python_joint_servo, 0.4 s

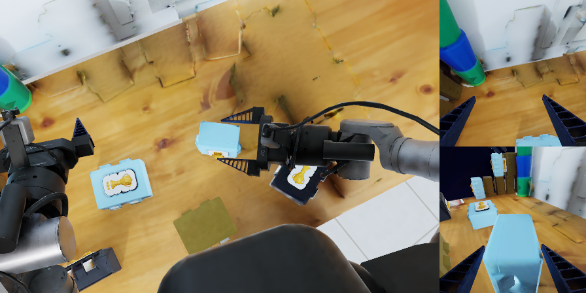R joints -33 -58 76 -82 -22 -39 -69, 341 -82 88, 40 90 -18, 92 -40 0, 87. L joints -8 9 8 -138 13 83 91, 440 233 232, 81 -9 -58, -11 -99 -1, 103. Camera 167 -16 1016, 17 -6 -98, -31 -95 0
right.servo_j([-0.575, -1.009, 1.329, -1.439, -0.387, -0.680, -1.205])
right.gripper.move(0.087)
left.servo_j([-0.140, 0.162, 0.140, -2.407, 0.235, 1.456, 1.594])
left.gripper.move(0.103)

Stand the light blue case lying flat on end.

right.servo_j([-0.580, -1.002, 1.327, -1.433, -0.388, -0.677, -1.200])
right.gripper.move(0.036)
